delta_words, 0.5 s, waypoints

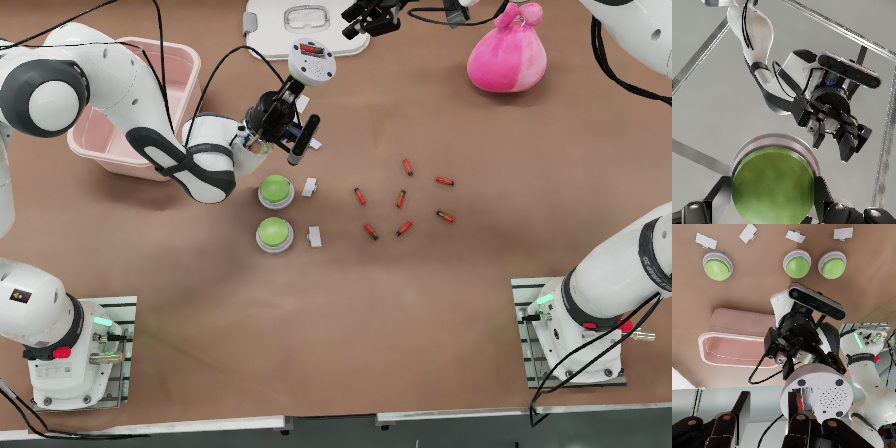R 17 731 673, -74 67 -10, 7 -8 -99, 31. L -60 782 615, 50 -86 3, 33 22 92, 67. Camera 1195, -1 92 39, 100 1 0

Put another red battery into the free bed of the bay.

R right 95 down 149 away 8 tipnear 12 cw 3 tipright 20 L right 1 near 1 tipaway 28 ccw 48 tipleft 2 close 39
